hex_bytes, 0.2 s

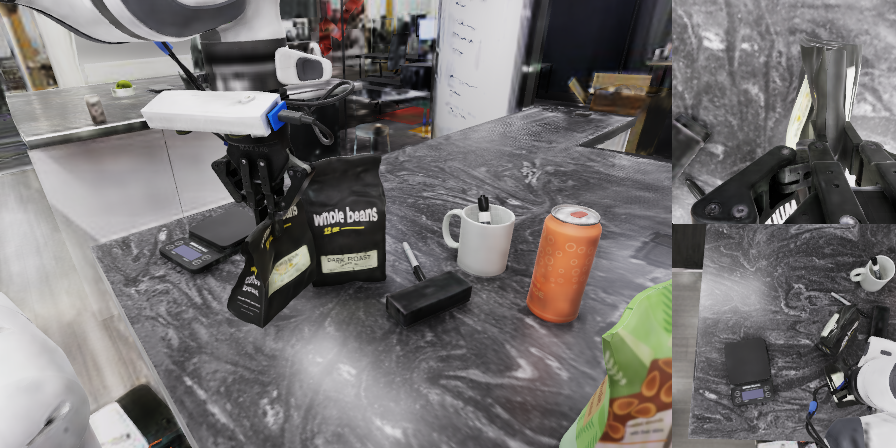R -96 234 455, 0 100 0, -93 0 38, 16. Camera 394, -2 46 89, 100 4 0

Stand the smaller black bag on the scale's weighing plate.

7FD81B800800800800FF5
